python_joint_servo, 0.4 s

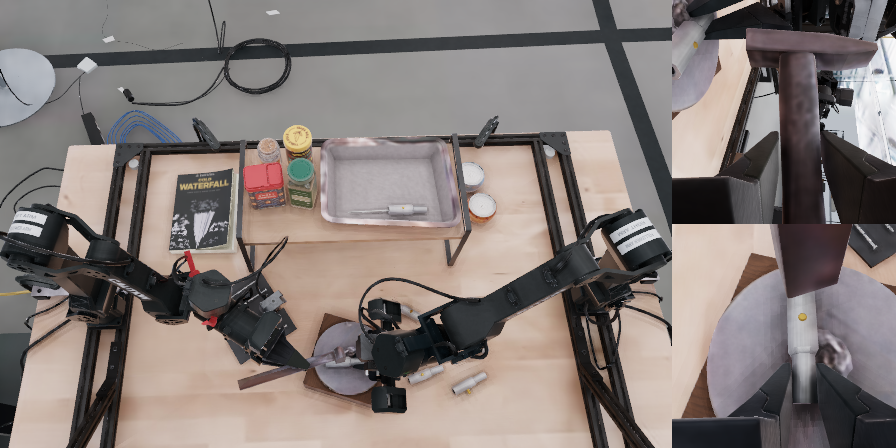R joints 20 108 62 -7 13 16, -116 -14 66, 1 63 -78, 100 -2 1, 12. L joints -10 97 21 67 22 -88, -133 84 144, -53 -84 -14, -6 -13 99, 22. Camera -296 31 1046, 42 -1 -91, -3 -100 0
right.servo_j([0.346, 1.883, 1.089, -0.125, 0.226, 0.276])
right.gripper.move(0.012)
left.servo_j([-0.168, 1.690, 0.358, 1.173, 0.393, -1.537])
left.gripper.move(0.022)

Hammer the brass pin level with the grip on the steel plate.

right.gripper.move(0.000)
left.servo_j([-0.255, 1.487, 0.269, 0.947, 0.212, -1.296])
left.gripper.move(0.000)
